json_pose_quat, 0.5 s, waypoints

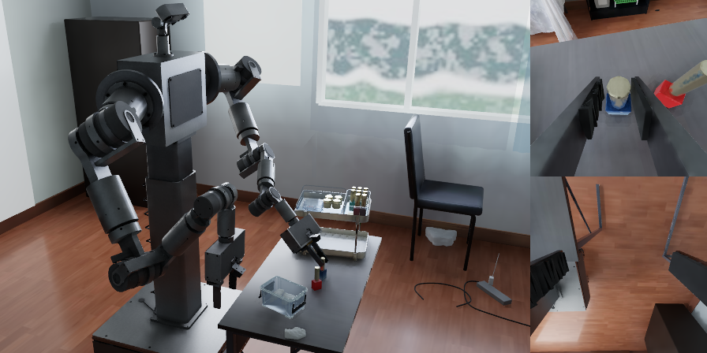R 408 -540 201, -3 -2 -100, 0 -100 2, 96. L 563 -40 72, 69 -16 -71, -22 -98 0, 25. Camera 941 -1675 1004, -32 88 -34, 94 34 0
{"right": {"position": [0.408, -0.540, 0.201], "rotation": [0.010, 1.000, -0.001, -0.016], "gripper": 0.096}, "left": {"position": [0.563, -0.040, 0.072], "rotation": [0.043, 0.918, -0.103, 0.380], "gripper": 0.025}}

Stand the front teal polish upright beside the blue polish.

{"left": {"position": [0.540, -0.038, 0.092], "rotation": [0.041, 0.919, -0.098, 0.379], "gripper": 0.024}}
